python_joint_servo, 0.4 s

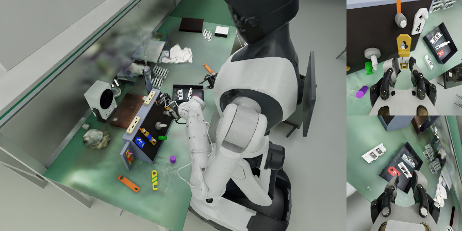R joints -37 14 -21 -131 -76 22 -3, 260 -289 128, 71 41 -57, 70 -46 55, 35. L joints 77 -68 -40 -127 70 44 -65, 334 10 158, 57 -35 -74, -25 -94 24, 23. Camera 48 628 995, 26 -56 -79, -91 -41 0
right.servo_j([-0.644, 0.237, -0.363, -2.288, -1.326, 0.387, -0.054])
right.gripper.move(0.035)
left.servo_j([1.339, -1.193, -0.705, -2.212, 1.224, 0.770, -1.126])
left.gripper.move(0.023)

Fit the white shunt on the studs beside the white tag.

left.servo_j([1.344, -1.375, -0.648, -2.124, 1.564, 0.875, -1.275])
left.gripper.move(0.000)
